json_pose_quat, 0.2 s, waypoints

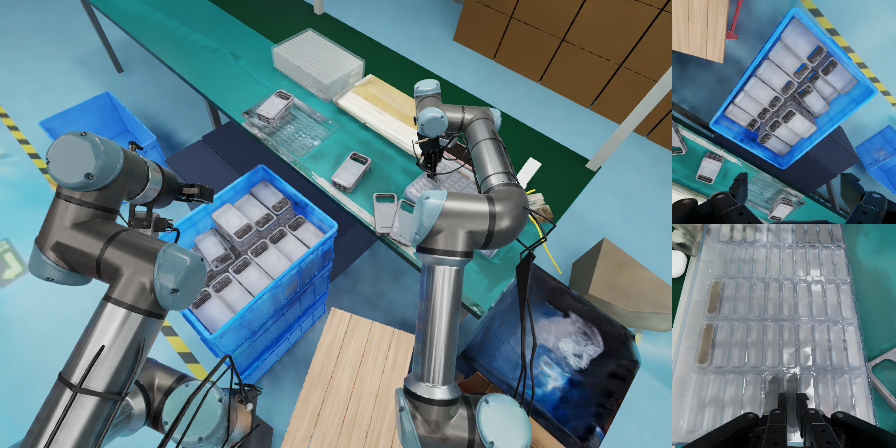R 779 -282 69, -24 -24 -94, -73 68 1, 13. L 373 356 420, 48 -2 -88, 2 100 -1, 88. Camera -82 48 1039, 55 0 -84, 3 -100 3
{"right": {"position": [0.779, -0.282, 0.069], "rotation": [0.160, 0.394, -0.903, 0.066], "gripper": 0.013}, "left": {"position": [0.373, 0.356, 0.420], "rotation": [0.249, 0.010, 0.968, -0.008], "gripper": 0.088}}

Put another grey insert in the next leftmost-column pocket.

{"right": {"position": [0.779, -0.282, 0.063], "rotation": [0.160, 0.393, -0.903, 0.069], "gripper": 0.012}, "left": {"position": [0.373, 0.356, 0.421]}}
